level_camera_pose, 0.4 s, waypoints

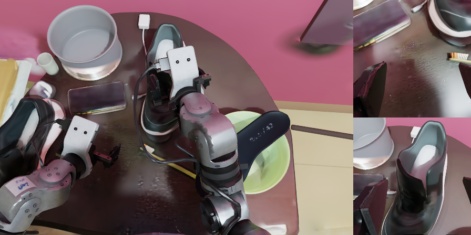R -8 557 309, -27 55 79, 96 7 27, 80. L -164 629 184, 26 70 66, 93 0 -36, 79. Camera 729, 0 94 35, 100 0 0
R498639327473555579596507527080 L459657296526570566593500464079

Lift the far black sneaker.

R497640328480558579597500524080 L458658296525571566593500464080
